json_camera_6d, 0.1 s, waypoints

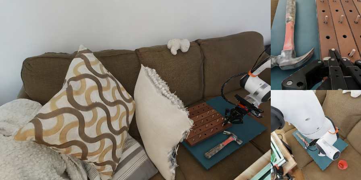R 568 212 1075, -76 64 5, -43 -57 70, 4. Camera 880, 5 -80 -60
{"arm": {"position": [0.568, 0.212, 1.075], "rotation": [-0.479, -0.517, -0.709, -0.431, -0.565, 0.703], "gripper": 0.004}}

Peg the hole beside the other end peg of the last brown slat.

{"arm": {"position": [0.568, 0.215, 1.078], "rotation": [-0.488, -0.517, -0.703, -0.426, -0.562, 0.709], "gripper": 0.000}}
